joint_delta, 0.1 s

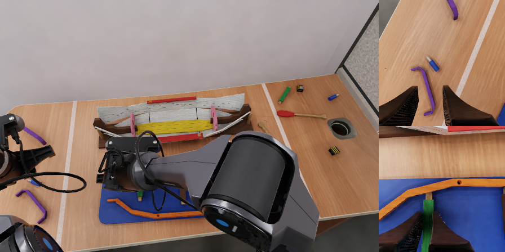R joints 56 105 -56 -29 39 85, 243 95 25, 35 -3 -94, -10 -99 -1, 11. L joints 38 80 -51 1 46 11, 243 336 122, 28 21 -94, 43 -90 -7, 28. Camera -31 6 646, 56 -7 -83, -12 -99 0

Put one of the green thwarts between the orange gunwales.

R511498506490499507489 L500500500500500500501
